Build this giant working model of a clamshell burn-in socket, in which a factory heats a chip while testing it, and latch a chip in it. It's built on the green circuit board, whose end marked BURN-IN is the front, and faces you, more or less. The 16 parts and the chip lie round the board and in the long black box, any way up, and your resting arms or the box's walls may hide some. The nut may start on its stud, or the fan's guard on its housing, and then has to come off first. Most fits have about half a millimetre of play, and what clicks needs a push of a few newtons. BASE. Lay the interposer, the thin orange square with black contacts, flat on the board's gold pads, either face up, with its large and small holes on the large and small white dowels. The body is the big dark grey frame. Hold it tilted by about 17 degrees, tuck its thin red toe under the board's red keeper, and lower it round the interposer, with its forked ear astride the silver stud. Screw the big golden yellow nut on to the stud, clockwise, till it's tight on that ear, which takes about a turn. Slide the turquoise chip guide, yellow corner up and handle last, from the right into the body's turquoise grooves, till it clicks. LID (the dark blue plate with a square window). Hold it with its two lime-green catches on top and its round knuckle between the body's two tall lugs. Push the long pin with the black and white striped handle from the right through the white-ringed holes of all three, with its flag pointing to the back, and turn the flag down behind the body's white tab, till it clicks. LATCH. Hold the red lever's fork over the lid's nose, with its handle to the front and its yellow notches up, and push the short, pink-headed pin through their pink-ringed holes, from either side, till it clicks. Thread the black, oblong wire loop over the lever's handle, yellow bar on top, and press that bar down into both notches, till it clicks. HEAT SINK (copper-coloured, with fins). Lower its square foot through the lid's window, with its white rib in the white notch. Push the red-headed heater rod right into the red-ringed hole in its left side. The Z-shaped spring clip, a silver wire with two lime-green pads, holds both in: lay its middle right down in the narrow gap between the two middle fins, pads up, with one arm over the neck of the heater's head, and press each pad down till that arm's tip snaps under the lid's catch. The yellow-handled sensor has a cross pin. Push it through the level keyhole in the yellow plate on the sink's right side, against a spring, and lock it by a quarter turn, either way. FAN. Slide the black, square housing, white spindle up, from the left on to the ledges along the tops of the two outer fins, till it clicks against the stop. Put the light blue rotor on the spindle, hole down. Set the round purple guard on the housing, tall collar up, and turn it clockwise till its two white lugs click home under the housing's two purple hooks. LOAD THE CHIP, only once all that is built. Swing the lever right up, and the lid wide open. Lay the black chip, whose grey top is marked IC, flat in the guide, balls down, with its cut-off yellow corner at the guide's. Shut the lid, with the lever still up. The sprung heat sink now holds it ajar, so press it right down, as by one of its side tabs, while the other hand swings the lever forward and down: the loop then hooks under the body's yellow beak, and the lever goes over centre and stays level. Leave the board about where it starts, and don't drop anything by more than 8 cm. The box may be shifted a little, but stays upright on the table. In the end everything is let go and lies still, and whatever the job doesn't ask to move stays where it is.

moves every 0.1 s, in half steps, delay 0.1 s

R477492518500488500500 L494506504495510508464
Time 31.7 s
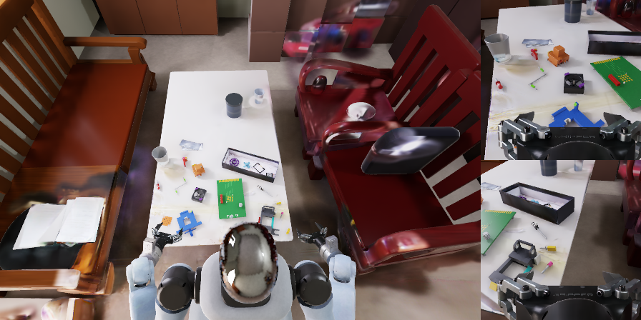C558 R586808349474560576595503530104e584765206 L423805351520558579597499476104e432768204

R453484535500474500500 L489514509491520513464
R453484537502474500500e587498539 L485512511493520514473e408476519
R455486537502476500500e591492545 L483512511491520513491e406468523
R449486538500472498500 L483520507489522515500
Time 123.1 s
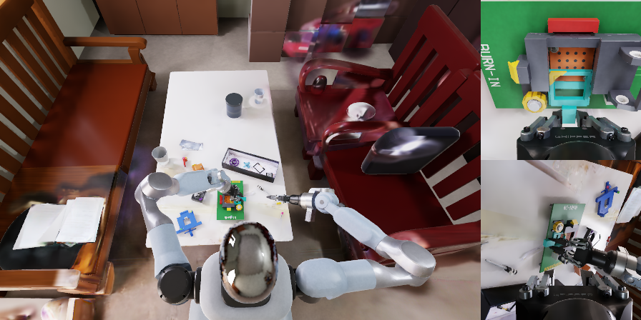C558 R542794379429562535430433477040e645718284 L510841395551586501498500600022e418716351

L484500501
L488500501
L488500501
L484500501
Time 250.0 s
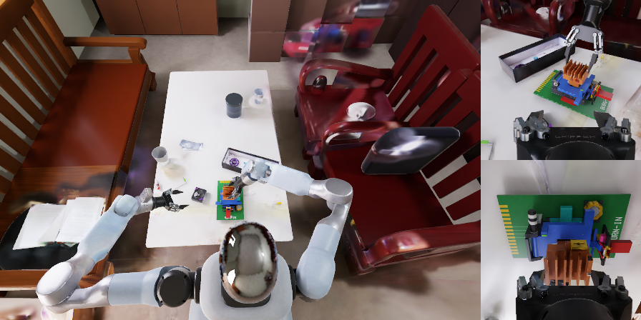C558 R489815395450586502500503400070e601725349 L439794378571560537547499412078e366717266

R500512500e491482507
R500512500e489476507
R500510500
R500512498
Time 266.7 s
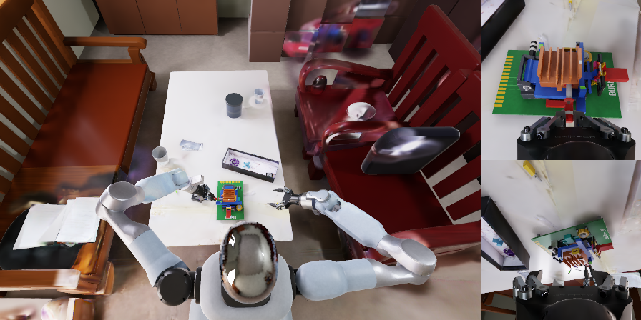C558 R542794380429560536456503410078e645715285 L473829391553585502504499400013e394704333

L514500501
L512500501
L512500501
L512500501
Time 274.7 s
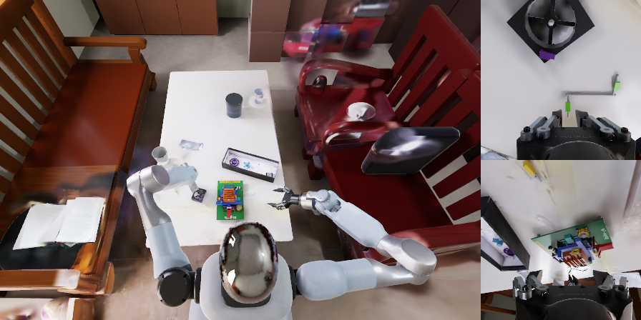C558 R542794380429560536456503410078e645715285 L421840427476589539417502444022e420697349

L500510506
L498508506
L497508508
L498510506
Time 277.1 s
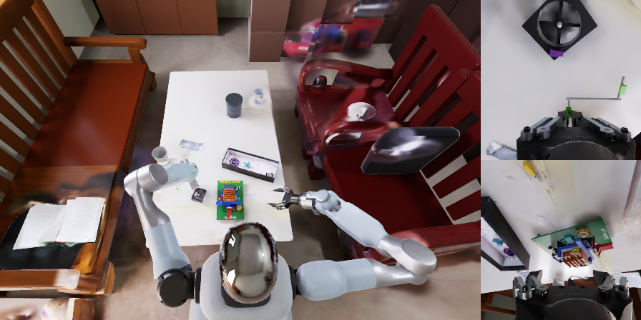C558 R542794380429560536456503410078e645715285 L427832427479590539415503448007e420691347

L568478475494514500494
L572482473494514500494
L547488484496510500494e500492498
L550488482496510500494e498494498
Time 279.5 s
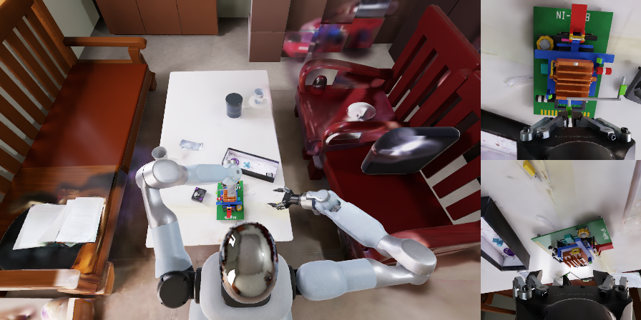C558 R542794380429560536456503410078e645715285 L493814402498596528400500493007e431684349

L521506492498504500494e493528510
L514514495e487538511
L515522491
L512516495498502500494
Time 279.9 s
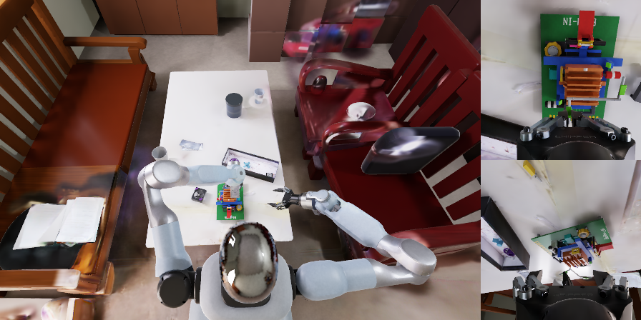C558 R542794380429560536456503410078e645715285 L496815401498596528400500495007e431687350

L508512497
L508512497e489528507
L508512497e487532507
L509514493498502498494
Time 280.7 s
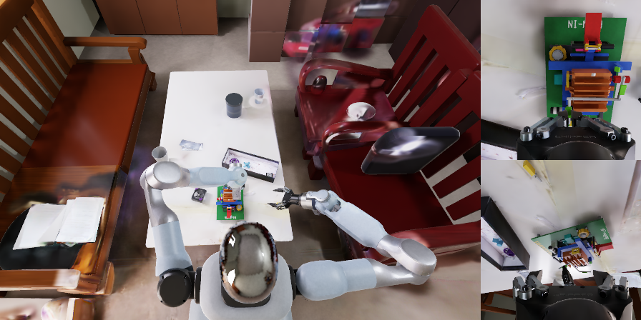C558 R542794380429560536456503410078e645715285 L499818401499596527400500497007e430692352

hold
hold
hold
L500506498496500502494
L498510496494498502494
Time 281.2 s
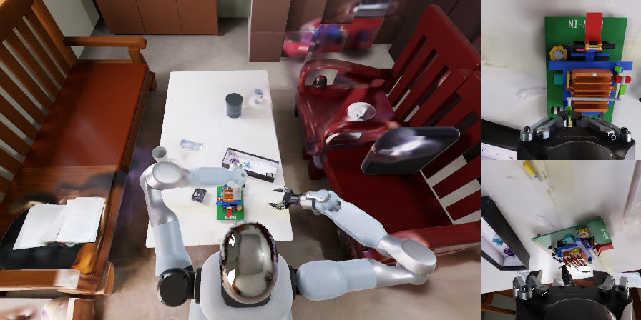C558 R542794380429560536456503410078e645715285 L499819400499597526400500498007e430694352

L500512496494498500494
L500510496494500500494e490524503
L502504498e490522501
hold
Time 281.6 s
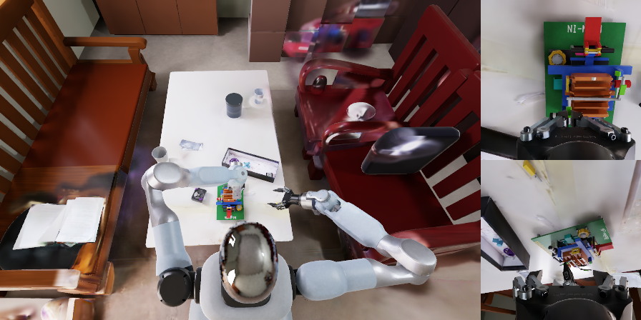C558 R542794380429560536456503410078e645715285 L499820399499597523400499497007e430696353

hold
hold
hold
L500506502
L500510502
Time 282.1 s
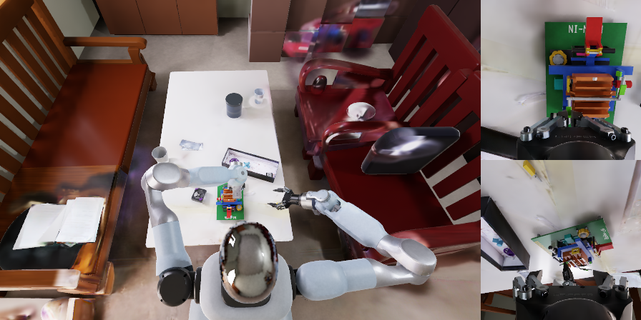C558 R542794380429560536456503410078e645715285 L499821400499597522400500497007e429697353

L500510500
L500510498
L500512500e490524501
L500510500e488526501
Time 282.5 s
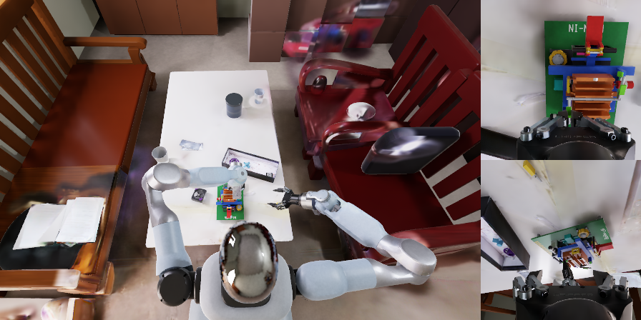C558 R542794380429560536456503410078e645715285 L499822400499597522400499497007e429699353

L502510498
L502510500
L500510500
L500510500
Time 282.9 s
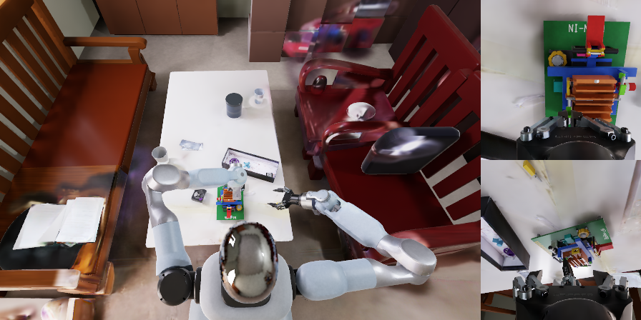C558 R542794380429560536456503410078e645715285 L499824400499597522400500497007e428702353

L500510500
L500508500e494516502
Le494514500
hold
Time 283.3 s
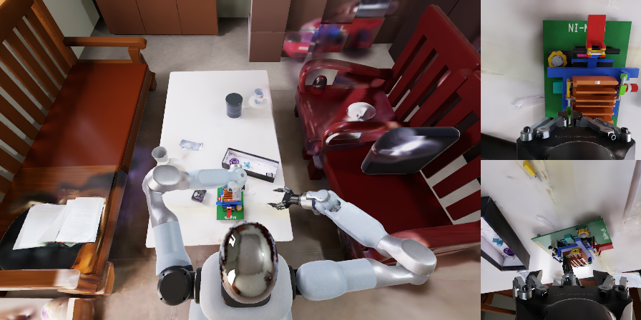C558 R542794380429560536456503410078e645715285 L499826400499597522400499497007e428704354

hold
hold
L500502500488500499494
L500506500476500500494
L502506504472498500494
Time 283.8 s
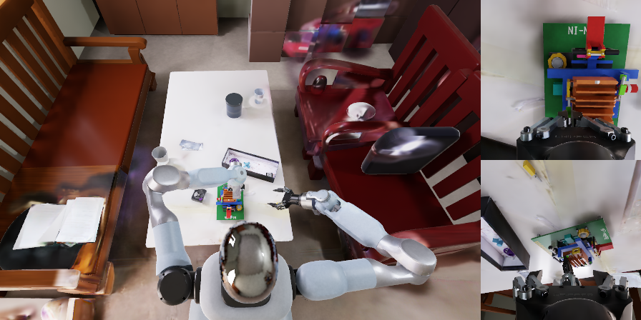C558 R542794380429560536456503410078e645715285 L499826399499599514400499497007e429706354

L502508504472498500494
L502508506476498498494e519536509
L502508506482500499494e516538507
L504506504490498499494
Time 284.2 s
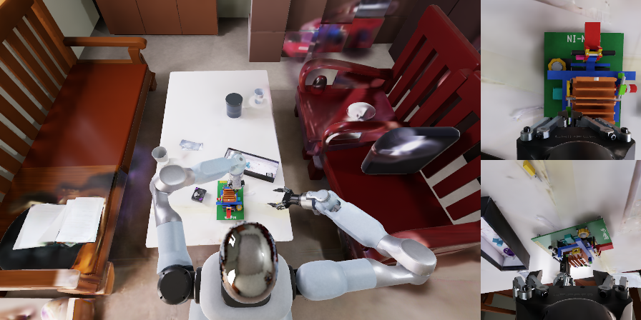C558 R542794380429560536456503410078e645715285 L499827399499600497400499498007e433709355

L502504502
hold
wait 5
L502502500500500500514
L502500500500500500507
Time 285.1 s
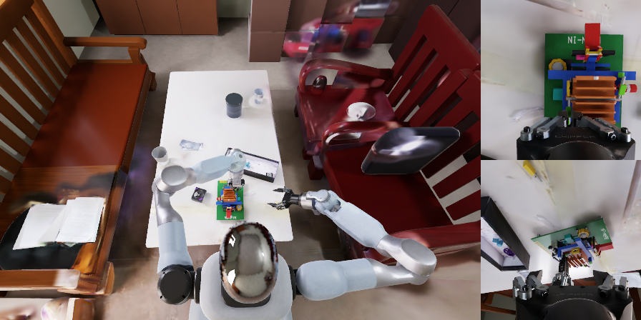C558 R542794380429560536456503410078e645715285 L499827399499600494400499497008e434712356

hold
hold
L498492500
L500486500
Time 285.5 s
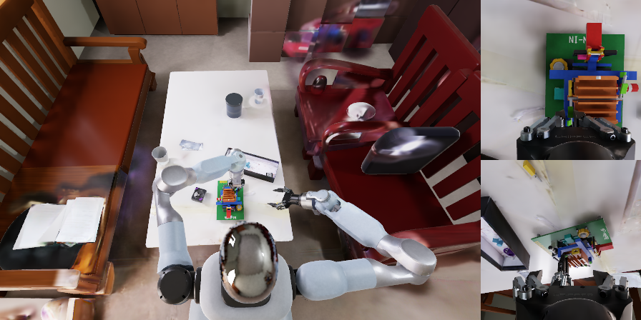C558 R542794380429560536456503410078e645715285 L499827399499600494400499497014e433712356

L500470502e488498497
L500456504e484492495
L504470502
L506486500
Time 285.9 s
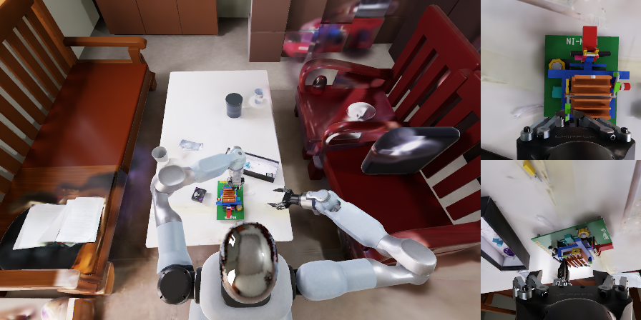C558 R542794380429560536456503410078e645715285 L498822400499600494400499496014e432711355

L504496498
L504496498
L502496498
hold
hold
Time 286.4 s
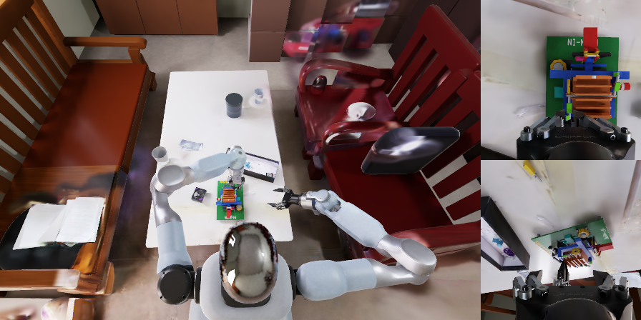C558 R542794380429560536456503410078e645715285 L499821400499600494400499497014e432710355

hold
hold
L488490495494484500487
L475480488488470499487
L464478493488464501493
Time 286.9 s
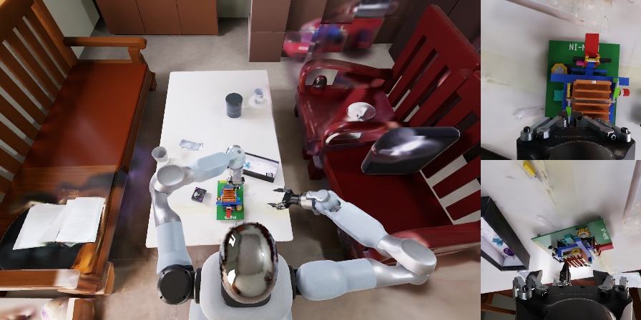C558 R542794380429560536456503410078e645715285 L498820398500600490401499490004e431710355

L465482491490464501500
L467488489488464501500
L467492487488464499500
L467500489488464499500e483482493
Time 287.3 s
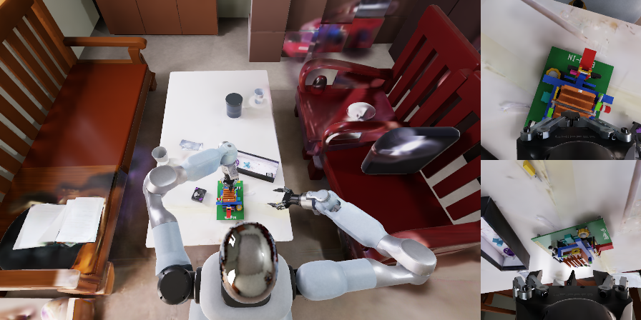C558 R542794380429560536456503410078e645715285 L492816395504598482407497464000e425709353

L465506485486464501500e484480493
L460510493490466503500
L464512493490470501500
L475514492492476501500
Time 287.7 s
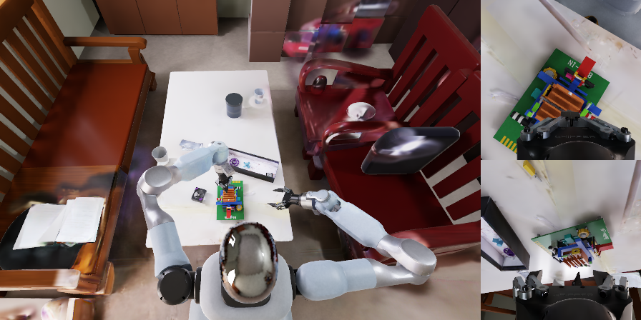C558 R542794380429560536456503410078e645715285 L485816392511596474420493440000e421707351

L481516493494482502500e498492498
L484514493494486502500e504488500
L482510497496490504500
L488510499496490502500
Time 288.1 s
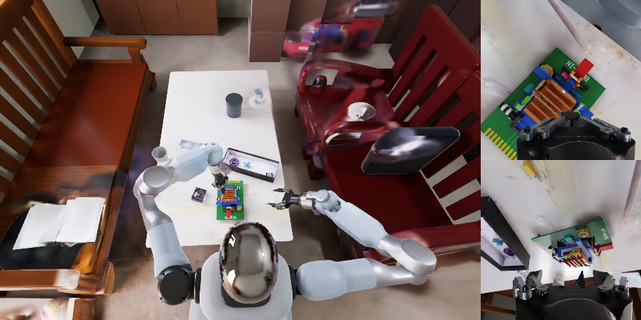C558 R542794380429560536456503410078e645715285 L483818391513595472426490433000e420706351

L488510497496488500500
L484512495496488502500
L486512495496492502500e504488500
L494508496e508488503
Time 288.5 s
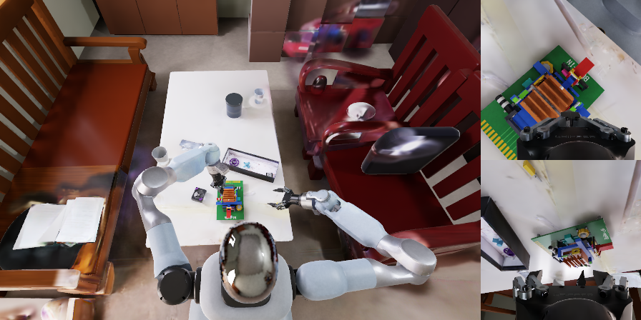C558 R542794380429560536456503410078e645715285 L482819390515594470432488428000e418707350

L492504503
L496502504
hold
hold
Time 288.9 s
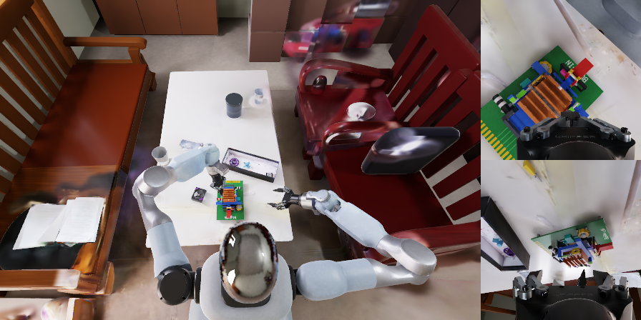C558 R542794380429560536456503410078e645715285 L481820390515594470432488428000e419706351

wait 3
L500504496
L500508494
L501510492
L501512490
L501514490
L501512490e504492500
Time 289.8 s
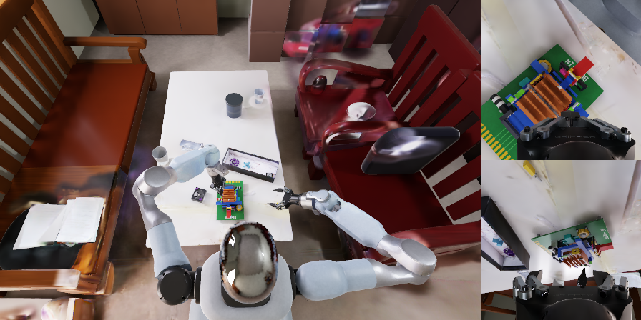C558 R542794380429560536456503410078e645715285 L481822389515594470432488428000e420706351

L499512492e506490500
L499512492
L499510492
L500510494
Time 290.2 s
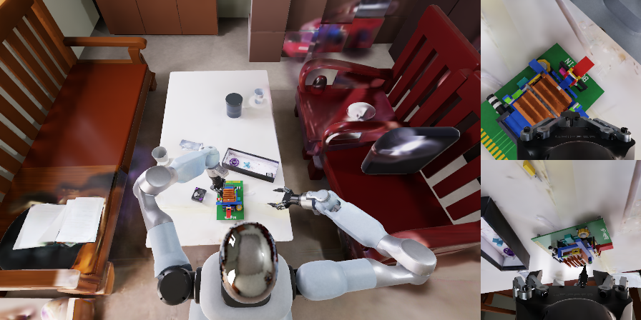C558 R542794380429560536456503410078e645715285 L481824389515594470432488427000e420705351

L500512494
L498514494
L498514496
L498512496
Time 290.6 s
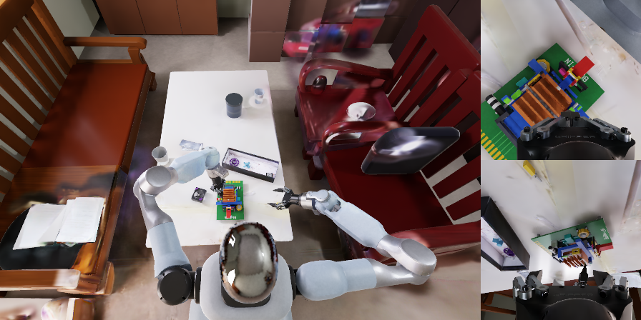C558 R542794380429560536456503410078e645715285 L481824388515594470432488428000e420706351

L498510496
L498508496
L498506498
L498506498
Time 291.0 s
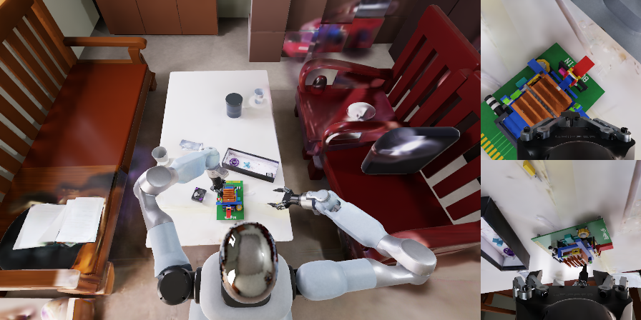C558 R542794380429560536456503410078e645715285 L481825388515594470432488428000e421706351

L498506496
L498506496
L498506498
L498494500
L500484504
L495460512
L494440522
L498456520
L501484510
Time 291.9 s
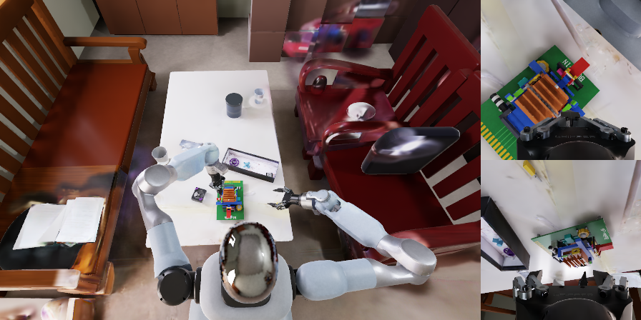C558 R542794380429560536456503410078e645715285 L480818390514594469432487428000e420703351

hold
hold
R508508503487510507460 L481488491505488488500
R516518505475520512460 L459478485510476479500
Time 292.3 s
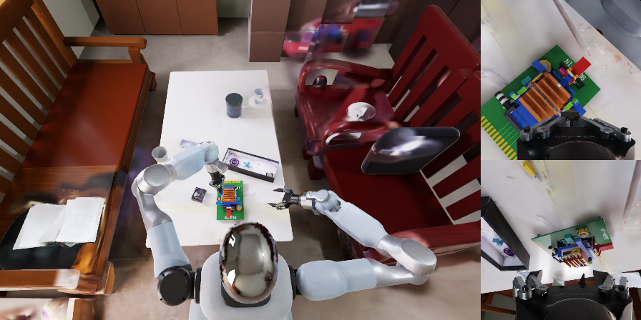C558 R542794380428559536454498411068e645715285 L479816390519594472434491426000e415701347

R525528508471522510460 L443472480512472477500
R523526508471522510472 L452474474512474479500
R523524510471524512484 L452474472510474479500
R521526508471524512493 L452474474512474477500
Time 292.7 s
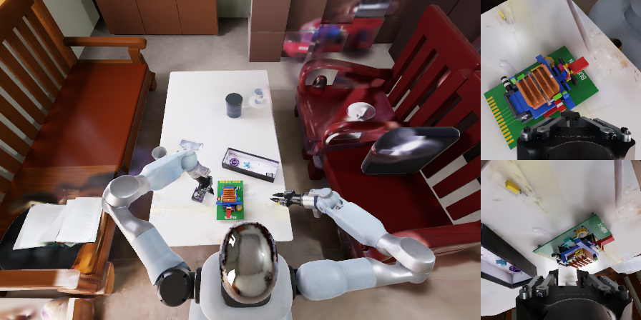C558 R545798381429560535443479421026e645716286 L470811388537592484449506414000e396700334

R521528508471524510500 L452476476512474477500
R521526508473524510500 L454476474510474477500
R521526508473524510500 L454474476512476477500
R522528506471522508500 L454474476512474477500
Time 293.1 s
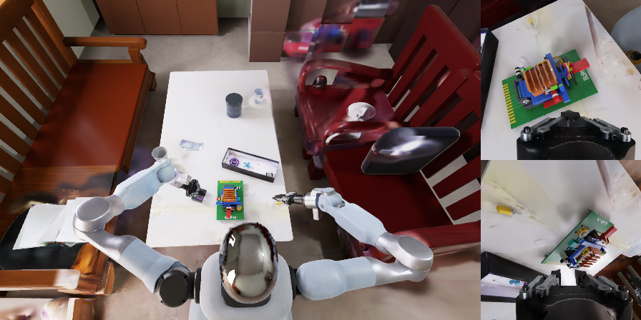C558 R549803383430561535432456441022e645716288 L458805384555583503471522407000e377703310

R521526508469522508500 L453474478512474477500
R521524508469522510500 L453474478512474477500
R521526508469520510500 L453474478512474477500
R523526508469520508500 L453474478512474477500
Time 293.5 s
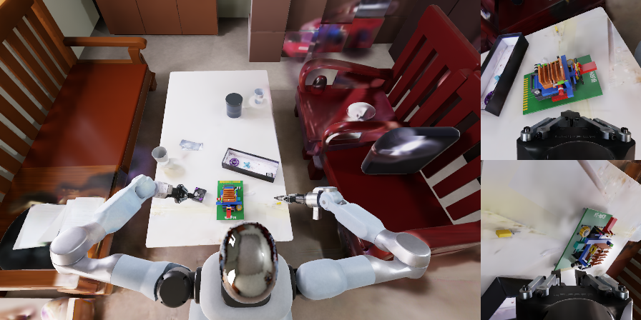C558 R552807384430564532429440463022e644716291 L448800381566572522495533406000e369710286

R523526508469522508500 L453474480512474477500
R521526508469522508500 L451474480512474477500
R522526506469520508500 L473484488505484486500
R521524508469520508500 L494496496500494496500
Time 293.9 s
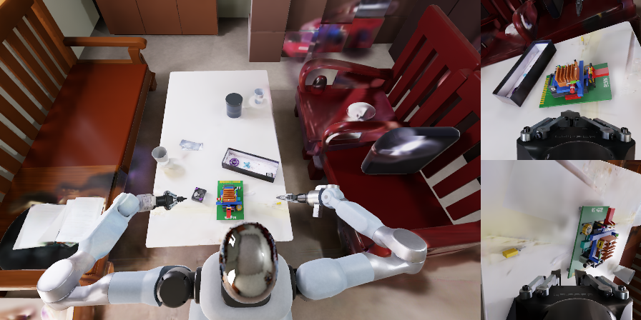C558 R555810385430566528429431486022e643717294 L440795378570561537514539409000e366717268

R521526508469522508500 L506496500
R519526507469522506500e495512514
R522526506469520506500
R519520509471520508500
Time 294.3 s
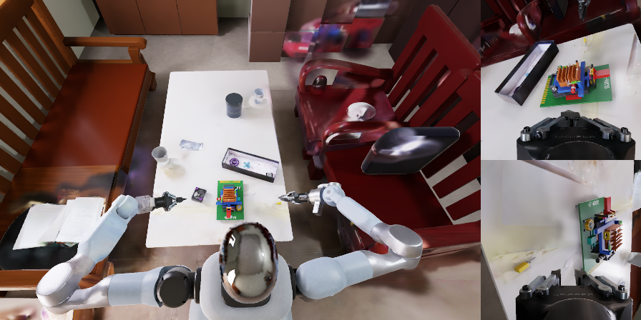C558 R559815386430567524434427513022e642718298 L440795377570560538516539409000e367718266

R523522510469522506500
R524526506470522504500
R523524508470522504500
R523522510470524504500
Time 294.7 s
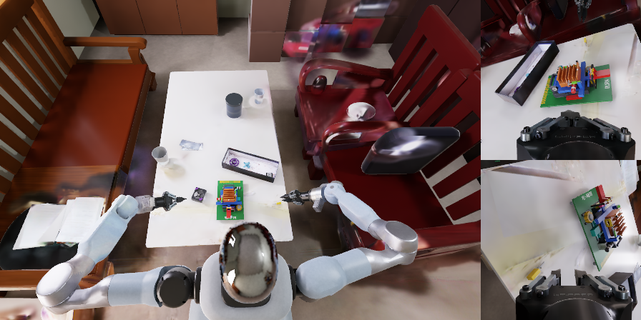C558 R562819388430569520442429540022e641719302 L440795377570560538516539409000e367718266

R523522510472524504500
R523524510472522504500
R523524510470522502500
R525522510470520502500
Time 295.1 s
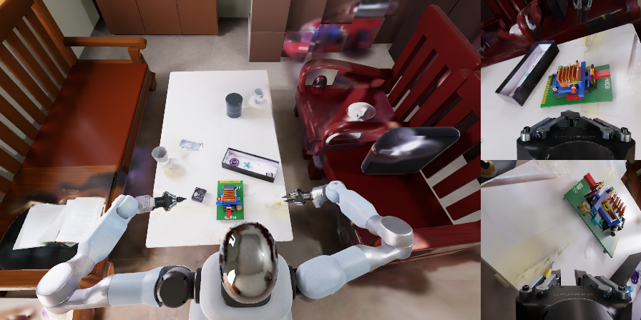C558 R565823389430570516453439564022e639720306 L440795378570560538516539409000e367718266

R523522510468518504500
R523522510467518506500
R525522512467516506500
R527524508466514503500
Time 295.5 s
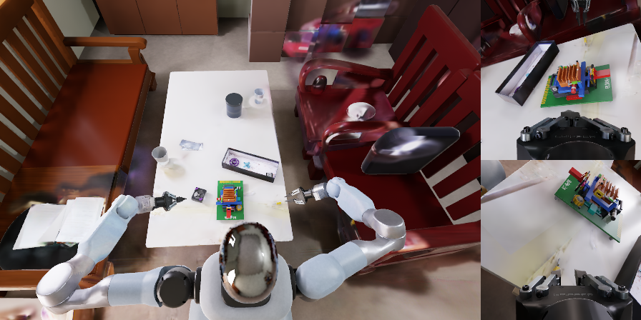C558 R568826391429570508465455582022e636721313 L440795378570560538516539409000e367718266

R525524508466514501500e480536531
R525524510466516501500e480544525
R517514511482512503500
R515512509484508501500
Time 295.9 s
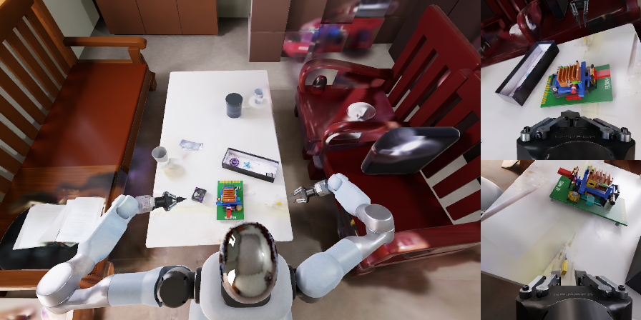C558 R571830392427568498474475593022e632726320 L440795378570560538516539409000e367718266

R514512505478508502500
R513514509480508500500
R514512507488506499500e492528503
R512508507488506499500e494530502
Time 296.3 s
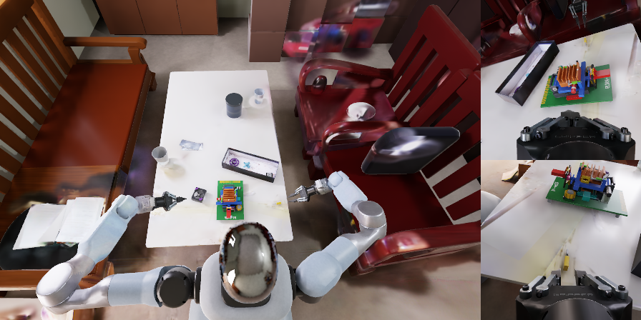C558 R574833393426567492479489597022e628731325 L440795378570560538516539409000e367718266

R508508505484508503500
R510510507484508503500
R512512507484508501500
R510508507490506499500
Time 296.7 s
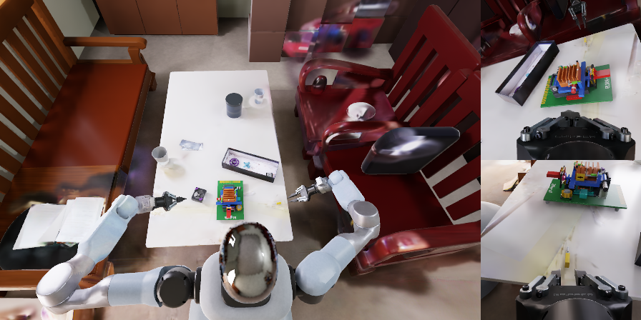C558 R574834393425564488483499598022e625735327 L440795378570560538516539409000e367718266

R506504504
hold
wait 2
R484512497502502496500
R468524496505504492500
